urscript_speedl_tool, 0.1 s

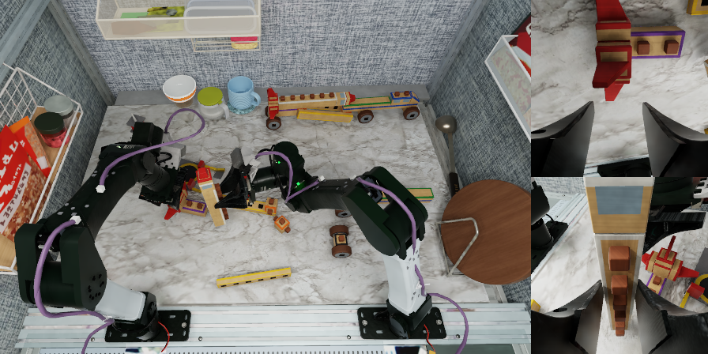R -134 703 387, -97 0 -26, -26 0 97, 32. L -274 758 405, 9 96 27, 97 -2 -25, 49. Camera 859, -2 84 54, 100 2 0

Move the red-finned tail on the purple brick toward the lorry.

speedl(in_tool([0.000, 0.000, 0.000, 0.00, 0.00, 0.00]), a=5) # right
rq_move(255) # right
speedl(in_tool([-0.006, -0.001, 0.063, -0.02, 0.06, -0.01]), a=5) # left
rq_move(105) # left
